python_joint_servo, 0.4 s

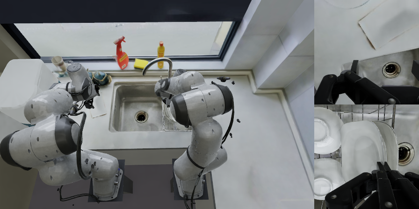R joints 22 13 -10 -142 26 147 -13, 438 -142 265, -11 18 -98, 0 98 18, 4. L joints -13 -14 25 -150 9 137 109, 410 334 390, 0 0 -100, 97 -25 0, 89. Camera -147 -45 1421, 46 -1 -89, -2 -100 1
right.servo_j([0.381, 0.231, -0.182, -2.471, 0.456, 2.574, -0.225])
right.gripper.move(0.004)
left.servo_j([-0.235, -0.239, 0.440, -2.621, 0.149, 2.398, 1.894])
left.gripper.move(0.089)

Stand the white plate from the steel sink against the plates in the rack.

right.servo_j([0.375, 0.254, -0.179, -2.456, 0.486, 2.600, -0.262])
right.gripper.move(0.000)
left.gripper.move(0.088)
